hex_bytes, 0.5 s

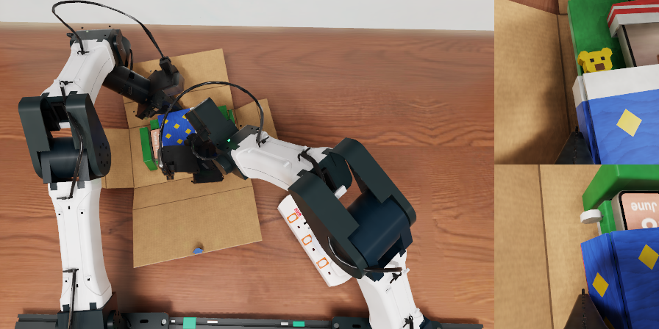R -137 714 299, -59 79 15, -17 -31 94, 0. L -167 709 441, 71 70 -7, 2 -12 -99, 0. Camera 750, -1 92 39, 100 1 0

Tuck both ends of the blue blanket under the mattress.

7EF84A80C7DC7FD7F1FFF7FF80E80B8018027FCFFF
